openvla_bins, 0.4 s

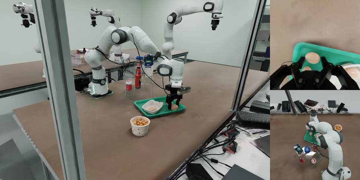R 288 132 1321, -1 93 36, -81 21 -55, 64. Camera 614, 1 -93 -36

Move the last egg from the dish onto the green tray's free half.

128 120 125 128 128 128 255
